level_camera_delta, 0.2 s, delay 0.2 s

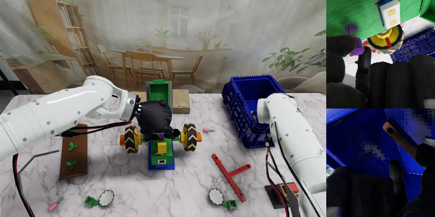R 436 618 541, -7 99 14, -79 3 -62, 30, tips -18 -137 198, -6 -170 192, -30 -137 94, -13 -136 82, 2 -128 80. L -4 526 364, 5 99 -16, 95 0 31, 15, tips -27 155 182, -18 166 177, -29 139 86, -18 136 76, 1 130 70. Camera 715, 0 73 68, 100 0 0

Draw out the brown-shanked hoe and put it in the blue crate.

R500445499500500500503t500499500i500501500 L500500500500500500492t499500500i500500500
